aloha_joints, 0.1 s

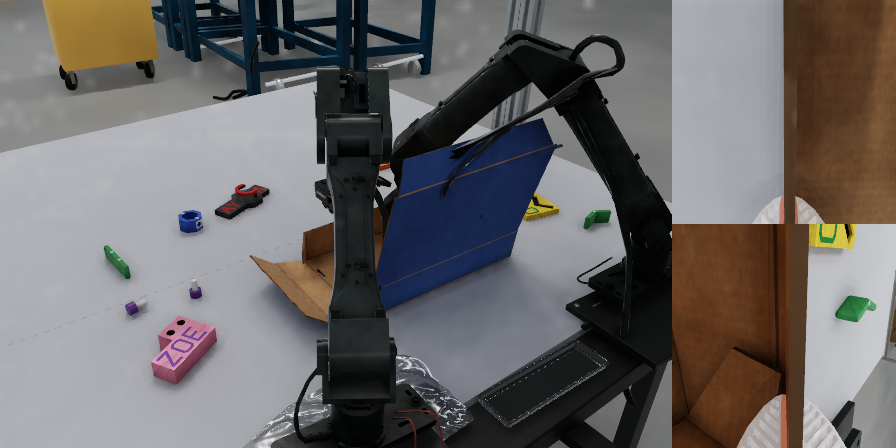R joints 48 127 81 -92 32 64, 222 -182 77, -5 -82 -57, -3 -57 82, 2. L joints -29 136 114 -68 2 59, 385 41 39, -2 -1 -100, -100 2 2, 3. Camera -404 589 625, 71 -48 -51, -56 -83 0
[-0.505, 2.382, 1.983, -1.179, 0.032, 1.026, 0.03, 0.836, 2.209, 1.411, -1.605, 0.554, 1.124, 0.03]

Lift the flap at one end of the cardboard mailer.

[-0.502, 2.379, 1.981, -1.178, 0.032, 1.023, 0.00, 0.846, 2.237, 1.423, -1.618, 0.568, 1.154, 0.00]
